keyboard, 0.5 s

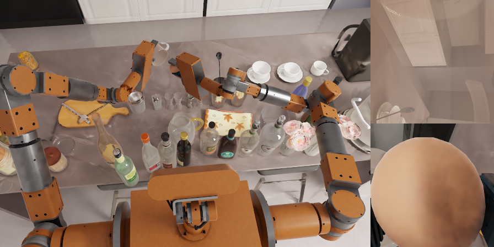R -43 781 712, -61 34 71, 24 94 -24, 43. L -126 751 764, 25 27 93, 23 -95 22, 68. Camera 1202, 0 86 51, 100 0 0

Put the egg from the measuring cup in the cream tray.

R> d63 f119 s1 k12 q6 l17 x3 L> a84 f102 s27 k31 q3 l9 x3
